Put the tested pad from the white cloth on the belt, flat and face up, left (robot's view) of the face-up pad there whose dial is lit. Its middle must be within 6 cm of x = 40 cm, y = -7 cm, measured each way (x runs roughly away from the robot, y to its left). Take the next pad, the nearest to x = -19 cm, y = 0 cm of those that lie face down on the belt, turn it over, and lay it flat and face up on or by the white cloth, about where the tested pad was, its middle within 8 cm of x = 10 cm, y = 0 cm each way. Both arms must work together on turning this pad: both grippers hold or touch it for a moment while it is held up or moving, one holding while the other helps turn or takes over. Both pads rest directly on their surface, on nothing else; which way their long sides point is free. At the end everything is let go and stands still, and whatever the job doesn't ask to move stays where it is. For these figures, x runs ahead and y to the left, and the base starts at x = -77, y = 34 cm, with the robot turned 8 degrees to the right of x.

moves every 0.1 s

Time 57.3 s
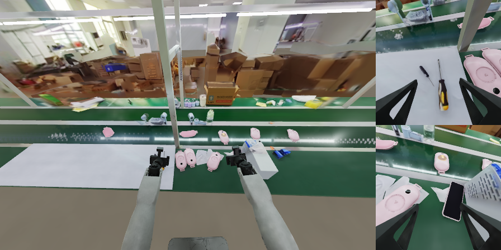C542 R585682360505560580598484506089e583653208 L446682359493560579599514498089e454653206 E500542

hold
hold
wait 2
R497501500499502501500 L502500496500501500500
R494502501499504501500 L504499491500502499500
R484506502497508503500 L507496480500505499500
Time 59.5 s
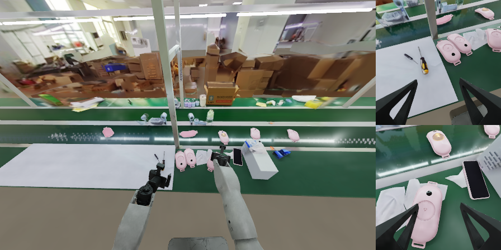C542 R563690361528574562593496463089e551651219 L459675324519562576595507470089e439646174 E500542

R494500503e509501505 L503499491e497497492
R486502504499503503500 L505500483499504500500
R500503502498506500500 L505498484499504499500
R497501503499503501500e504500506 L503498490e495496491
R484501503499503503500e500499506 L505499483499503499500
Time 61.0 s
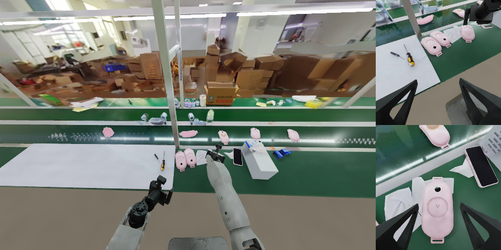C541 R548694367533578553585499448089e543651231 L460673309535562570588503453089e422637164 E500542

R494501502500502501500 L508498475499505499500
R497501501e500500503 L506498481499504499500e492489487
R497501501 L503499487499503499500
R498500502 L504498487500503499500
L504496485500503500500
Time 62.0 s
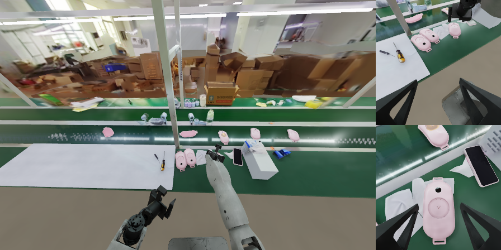C541 R548694368534578552584499446089e542650232 L464672296543562565584500445089e417630155 E500542

R496500499 L502498492500502500500
L503498492500502500500
L502499494
L501499497
hold
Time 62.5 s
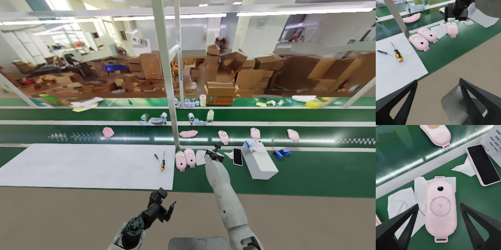C541 R547694368533579552584500446089e541650232 L465671294544563564583500444089e416628153 E500542

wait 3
R501502500
R502505499
R503511498
R503517498499500500500
R503519498
R504516499
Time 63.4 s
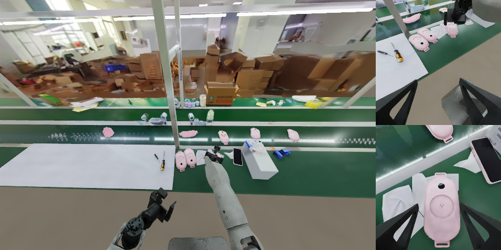C541 R546699368532579552585500447089e542650232 L465671294544562565583500444089e416628153 E500542

R504512500
R503508500e497500500
R502507500e497499500
R502508499
R498509499
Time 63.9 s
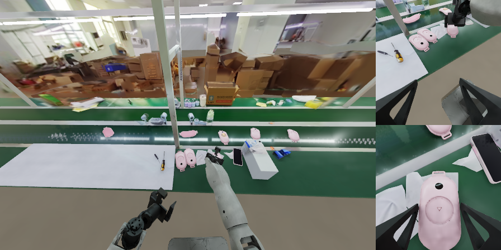C541 R548704368533579552584500446089e542650232 L465671294544562565583500444089e416628153 E500542

R499508499
R500505500
R500504500
R500503500500500500481
R500501500500500500481
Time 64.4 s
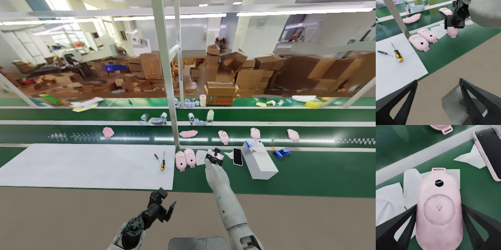C541 R548706367533579551584500446088e542650232 L465671294544562565583500444089e416628153 E500542

R500501500500500500483
R500501500500500500483
R500501500500500500483
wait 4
R499497499
R499493499
R499494500e505501498 Le499500501
R501481501
R502468501
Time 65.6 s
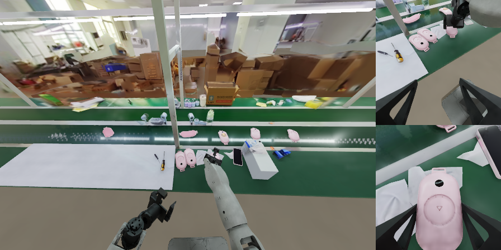C541 R546703366532580550585500447088e543650232 L465671294544563564583500444089e416628153 E500542

R507465502
R503479503e502501499 Le499500500
R500485501
R500490501
R504491502
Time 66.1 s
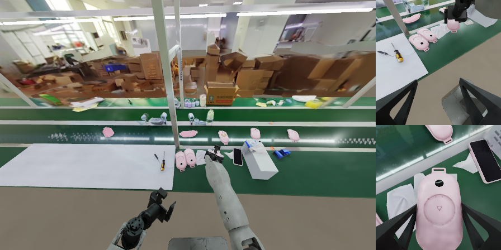C541 R546695367531580551585500447088e542650231 L465671294544563564582500443089e416628153 E500542

R504495502
R503495501
R504495501
R503496501
R501498501
hold
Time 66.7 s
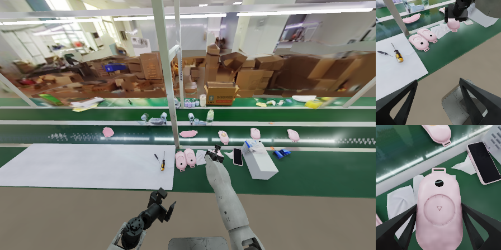C541 R547694367532580551585500447088e543650232 L465671294544563564582500443089e416628153 E500542

hold
B505496502
B509494504
B514492504
B517491505
B518490505
B518490505
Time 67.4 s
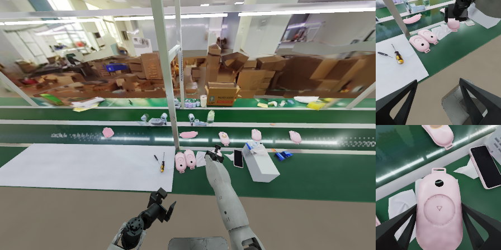C541 R552696366531580552585500448088e550652230 L472673291543563565583500445089e425630150 E500542

B518490505
B518490506
B518490506
B517490505
B517490505
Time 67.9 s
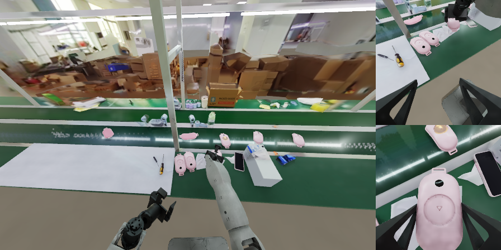C542 R554695367532580552585500448088e551651232 L473672293543563565583500445089e426629152 E500542

B517490505
B518490505
B518490505
B518490505
B518490505
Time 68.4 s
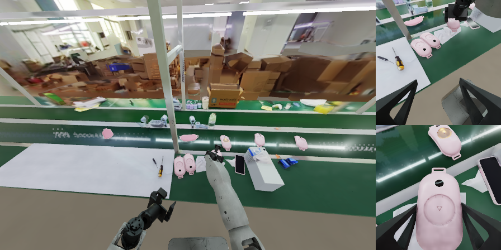C541 R552694368532580552585500448088e550651233 L472671294543563565583500445089e424628153 E500542

B518490506
B518490506
B517490506
B517490505
B517490505
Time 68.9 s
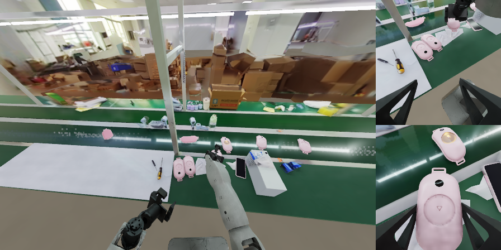C542 R553693368532580552585500448088e551649233 L473670294543563565583500445089e426627153 E500542

B518490505
B518490505
B518490505
B518490505
B517490505
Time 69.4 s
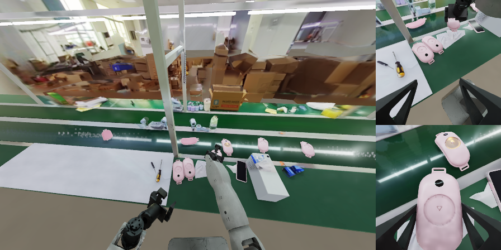C541 R551694368531580552586500448088e550650233 L471671294543563565584500445089e424628152 E500542

B517490506
B517490506
B518490505
B518490505
B518490505
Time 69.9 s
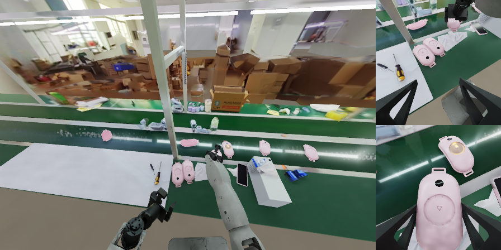C542 R549693364531580552586500448088e547649229 L469669289543563565583500445089e421626148 E500542

B518490505
B518490506
B518490506
B517490505
B517490505
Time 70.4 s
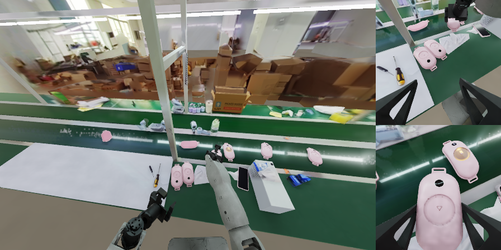C542 R554697364532580552585500448088e551653229 L473674290543563565583500444089e425631149 E500542

B517490505
B518490505
B518490505
B518490506
B518490506
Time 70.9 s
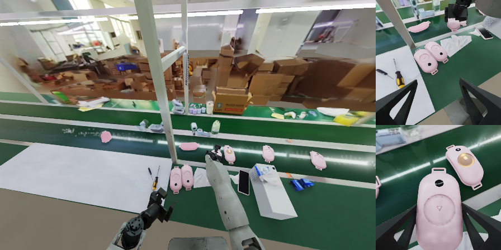C542 R548692367532580552585500447088e545648232 L467669293543563565583500444089e419626152 E500542

B517490505
B517490505
B517490505
B518490505
B518490506
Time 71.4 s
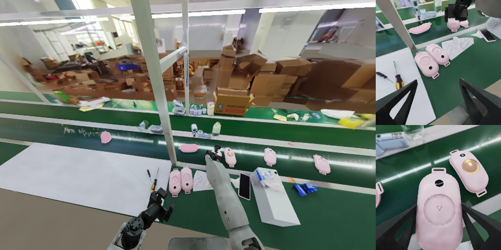C541 R551693369531580552586500448088e549650234 L471670294543563565584500445089e424627153 E500542

B518490506
B518490505
B517490505
B517490505
B517490505
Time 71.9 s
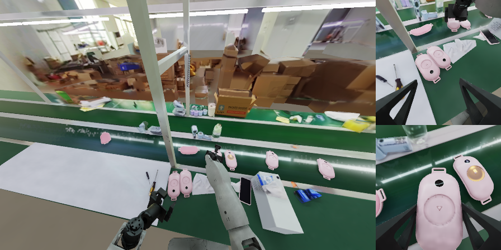C541 R554695369532580552585500448088e551651234 L473672295543563565583500444089e425629154 E500542

B518490505
B518490506
B518490506
B518490505
B517490505
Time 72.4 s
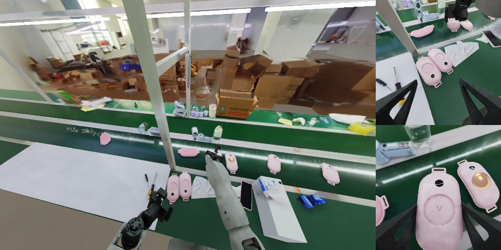C543 R551697362532580552585500448088e548654226 L470674288543563565583500444089e422631146 E500542

B517490505
B517490505
B513492504
B509495502
B505497501
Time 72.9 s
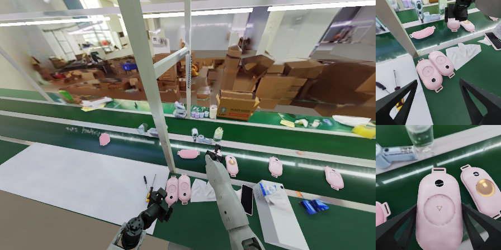C542 R553696363532580552585500448088e550652227 L472673288543563565583500445089e425630147 E500542

hold
hold
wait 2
R501500502501498500490
R501501504501496500490
R504503509500491500490
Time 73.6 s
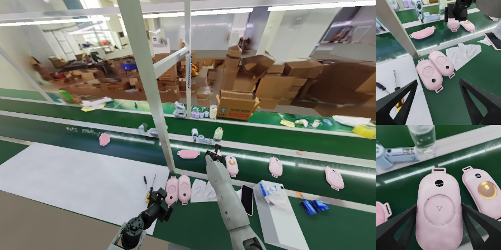C542 R553696364529579554587501451088e553652228 L472673288543563565583500445089e425630147 E500542

R505504512499487500490
R507507514500487499490
R510510514500489499490
R507515509500493499490
R505515505500497499490
